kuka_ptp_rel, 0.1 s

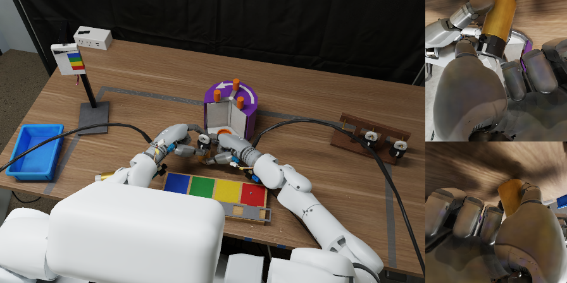R joints -32 -33 -51 -79 -14 11 7, 536 42 21, -10 75 -66, -99 -12 1, 37, tips -22 -133 245, -20 -183 245, -3 -139 141, 17 -141 135, 35 -148 125. L joints 58 35 31 -111 22 21 4, 536 48 74, 22 -64 -74, 94 33 0, 40, tips -62 141 224, -62 194 226, -30 149 127, -9 151 124, 10 157 116. Camera -168 -104 1093, 58 10 -81, 17 -98 0

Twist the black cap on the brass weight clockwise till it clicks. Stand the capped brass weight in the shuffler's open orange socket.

R: PTP_REL {A1 2.00, A2 0.93, A3 -0.82, A4 4.37, A5 0.46, A6 4.57, A7 1.03}
R: GRIP(0.0)
L: PTP_REL {A1 -2.03, A2 1.54, A3 0.12, A4 3.36, A5 -1.68, A6 -5.99, A7 -2.07}
L: GRIP(0.0)
